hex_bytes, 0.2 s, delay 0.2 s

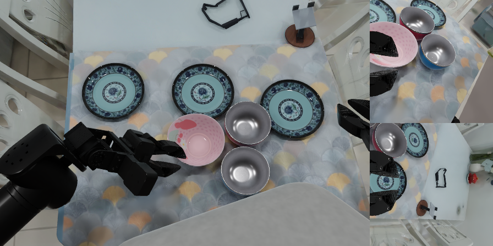R 341 632 271, -28 56 78, 93 -3 36, 22. L -13 761 182, 67 74 4, -46 46 -76, 22. Camera 870, 0 94 34, 100 0 0

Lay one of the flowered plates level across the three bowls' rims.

800800800800800800C1D6EC7067D587E7818B3C17
